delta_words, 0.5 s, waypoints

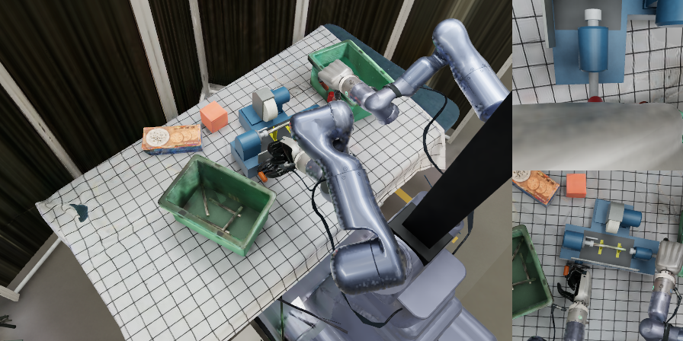R 247 902 858, -6 99 9, -49 -10 87, 34, tips -13 92 121, -28 121 144, -27 72 89, -41 85 76, -54 84 63. L 39 936 579, -69 67 -27, 9 45 89, 33, tips 2 97 116, 18 126 137, 22 85 85, 38 88 75, 62 88 84. Camera 1081, 0 85 53, 100 0 0

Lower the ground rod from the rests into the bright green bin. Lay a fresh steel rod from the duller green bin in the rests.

R left 102 down 15 near 60 tipaway 1 ccw 1 tipleft 7 close 3t500500500i500500500l500500500 L left 39 up 35 near 39 tipaway 7 ccw 30 tipright 13 close 5t500500499i500499500m500500500l500500500
